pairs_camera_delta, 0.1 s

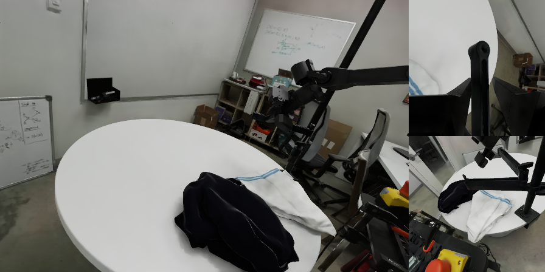R 250 -74 765, -50 38 78, 22 -82 53, 32. Camera 403, 28 -88 -38

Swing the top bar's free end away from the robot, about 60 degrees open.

position x=+0 y=+0 z=+0 grip=-1
